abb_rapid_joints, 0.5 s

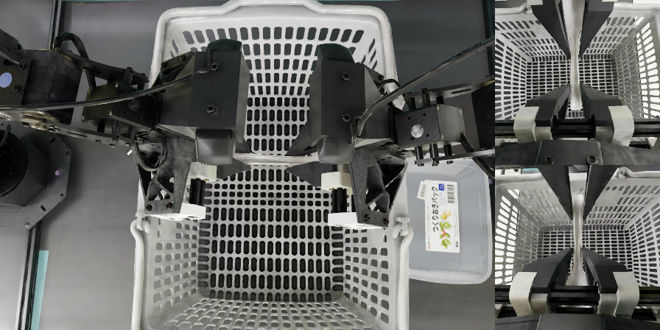R joints 9 -13 5 -7 54 11, -45 -39 338, 1 70 -72, 100 -1 0, 9. L joints -8 -6 -5 4 64 -6, -44 20 339, -2 -61 -79, -100 3 1, 12. Camera -163 -14 793, 24 6 -97, 3 -100 -5
T_ROB_R: MoveAbsJ [8.6,-12.6,4.6,-7.4,54.4,11.2], vmax, fine, tool0;
T_ROB_R: g_MoveTo 8.7;
T_ROB_L: MoveAbsJ [-7.6,-5.8,-5.1,3.6,63.8,-6.5], vmax, fine, tool0;
T_ROB_L: g_MoveTo 12.2;

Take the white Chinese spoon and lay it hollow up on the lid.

T_ROB_R: MoveAbsJ [8.6,-12.3,4.8,-7.8,53.8,11.3], vmax, fine, tool0;
T_ROB_R: g_MoveTo 0.0;
T_ROB_L: MoveAbsJ [-8.1,-5.4,-5.4,4.1,63.9,-6.9], vmax, fine, tool0;
T_ROB_L: g_MoveTo 32.0;
